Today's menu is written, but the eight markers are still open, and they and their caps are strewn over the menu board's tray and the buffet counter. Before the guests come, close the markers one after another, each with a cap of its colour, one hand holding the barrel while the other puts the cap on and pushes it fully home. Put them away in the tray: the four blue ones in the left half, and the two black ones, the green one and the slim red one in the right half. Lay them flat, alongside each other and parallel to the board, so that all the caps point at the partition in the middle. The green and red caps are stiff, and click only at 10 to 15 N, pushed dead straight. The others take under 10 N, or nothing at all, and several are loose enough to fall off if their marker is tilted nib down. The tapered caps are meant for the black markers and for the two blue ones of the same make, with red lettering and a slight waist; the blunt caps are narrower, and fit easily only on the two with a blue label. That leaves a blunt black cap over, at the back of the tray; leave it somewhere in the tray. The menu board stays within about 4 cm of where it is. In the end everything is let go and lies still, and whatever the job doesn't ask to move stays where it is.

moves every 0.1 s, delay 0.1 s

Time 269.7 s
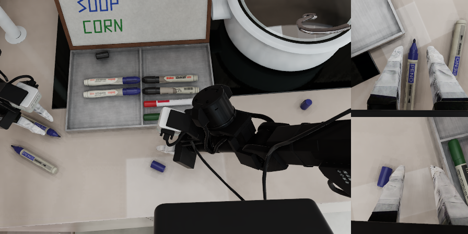C570 R491659294426565518525502597034 L429658302552581474463493407028

R494497476501508498500 L487502505505504501500
R494495481501505500500 L491502504503502501500
R495498487501503500500 L493504503
R497500490501503500500 L495504502502501500500
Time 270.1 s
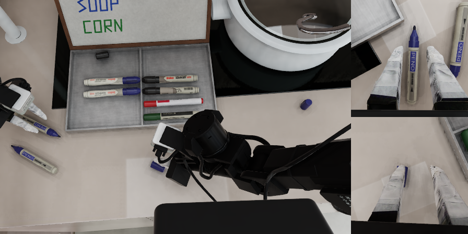C570 R490660287431568527537501593034 L425659304549583476459498409028

R497501490500503500500 L496504501
R497501491 L497504501501501501500
R496500493501502500500 L497504501
R497500493501503500500 L497504502501501500500
